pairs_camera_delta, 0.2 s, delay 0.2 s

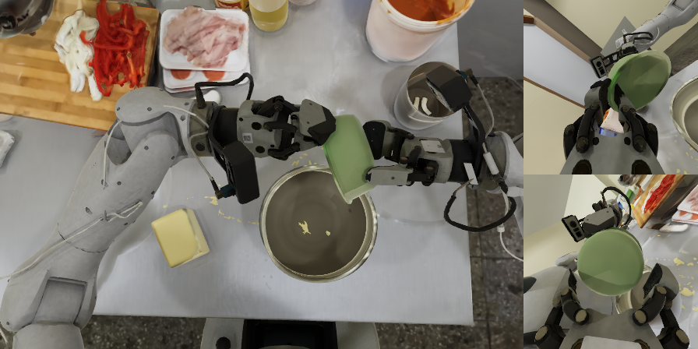R 132 -27 545, -99 -7 10, 12 -45 88, 121. L 85 -56 516, 98 3 -20, 11 73 67, 5. Camera 855, -7 -13 -99

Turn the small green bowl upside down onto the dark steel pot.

R: position x=-5 y=+2 z=+2 rotation rx=-0.2 ry=+0.0 rz=+0.1 grip=-48 | L: rotation rx=+0.0 ry=+0.0 rz=+0.0 grip=-5
